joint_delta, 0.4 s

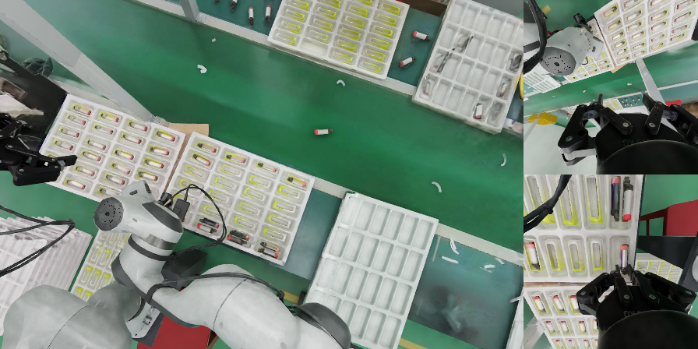R joints 57 62 24 -62 -24 118 -8, 253 370 43, 0 -1 -100, -100 0 0, 22. L joints -7 -57 29 -146 7 116 36, 351 487 438, 44 -20 -88, 38 93 -2, 88. Camera 367 76 930, 13 6 -99, 36 -93 -1

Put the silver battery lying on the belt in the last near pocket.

R496497500487499515502528
